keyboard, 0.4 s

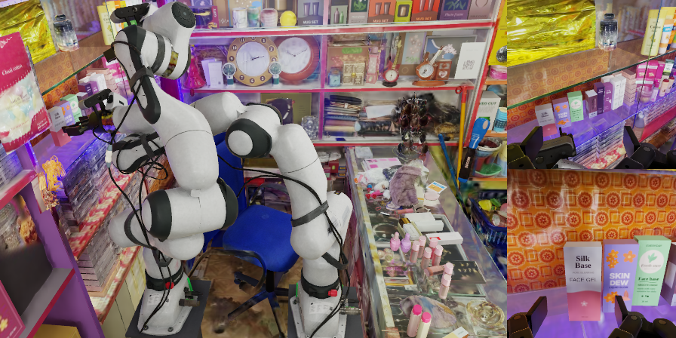R -639 534 1220, -91 20 35, 36 0 93, 76. L -422 309 1210, -71 40 58, 64 0 77, 89. Camera 1111, -2 52 86, 100 5 0

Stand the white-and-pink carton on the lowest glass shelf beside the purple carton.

R> x1
